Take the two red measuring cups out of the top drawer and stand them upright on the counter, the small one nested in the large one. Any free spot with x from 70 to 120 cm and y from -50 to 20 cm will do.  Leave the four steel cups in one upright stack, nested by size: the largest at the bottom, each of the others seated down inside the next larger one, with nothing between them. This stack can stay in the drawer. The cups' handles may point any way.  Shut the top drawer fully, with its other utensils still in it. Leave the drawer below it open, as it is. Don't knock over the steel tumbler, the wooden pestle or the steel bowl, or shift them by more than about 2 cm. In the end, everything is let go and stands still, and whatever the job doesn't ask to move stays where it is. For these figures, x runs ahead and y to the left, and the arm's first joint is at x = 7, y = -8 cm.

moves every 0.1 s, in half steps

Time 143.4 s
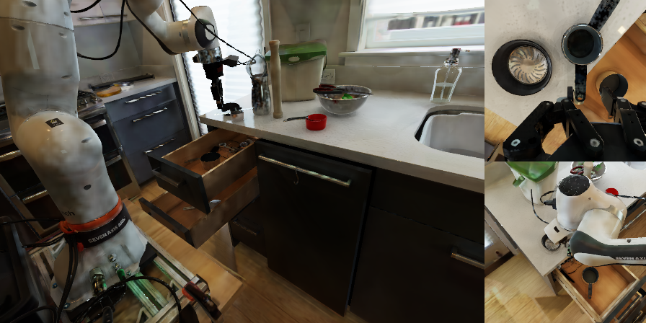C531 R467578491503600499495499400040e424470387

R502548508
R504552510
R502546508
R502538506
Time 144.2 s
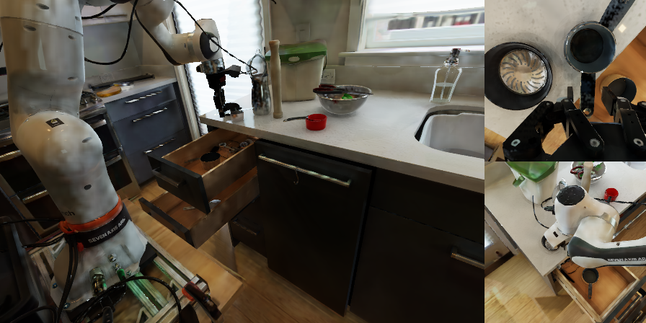C531 R468587492503600498494498400040e427473391

R498506500504500498461
R498506500504500498461
R498506498504500498464
R498504498504500498473
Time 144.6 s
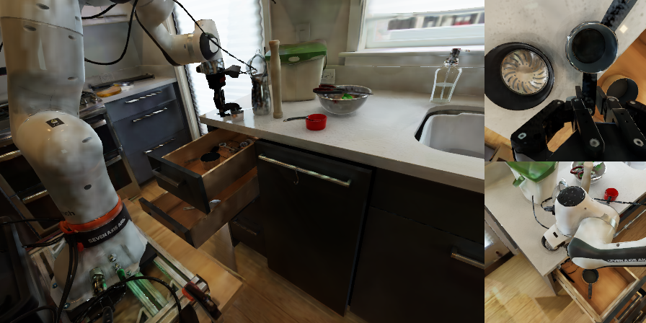C531 R468588492503600499494499400018e427473391

R498502496502500498482
R498502494502500500483
R498502494502500500483
R498502494
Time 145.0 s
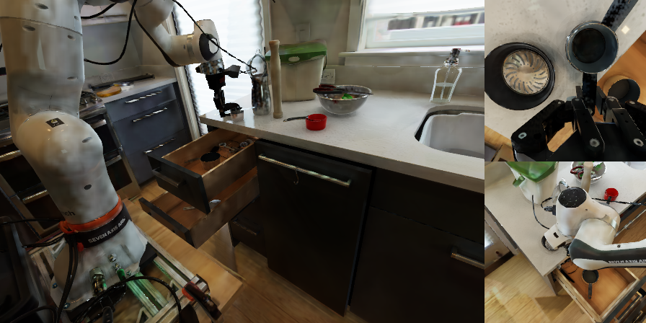C531 R468588492504600500494500400018e427473390

R498502494
R498502494
R498502494
R498492496
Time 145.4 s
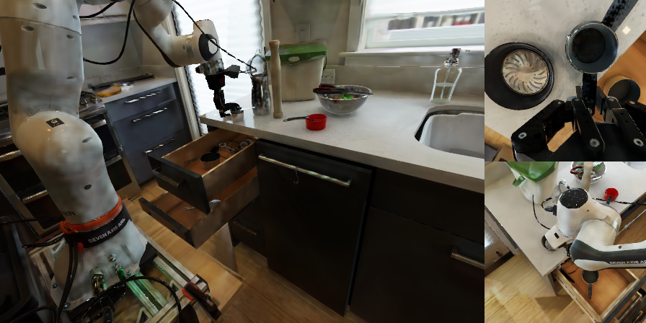C531 R468588492504600501494501400018e427472390

R498482496
R490462492
R484444490498504502490
R470442478500512504490
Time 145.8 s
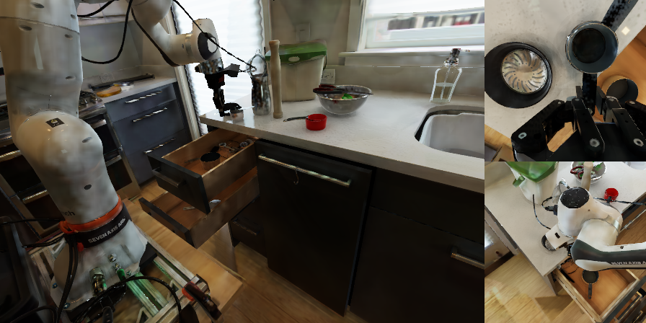C531 R468586491505600501493501400018e425471389

R454446467502522506490
R435460451502534510490
R421472439504542512490
R437476453504532508490
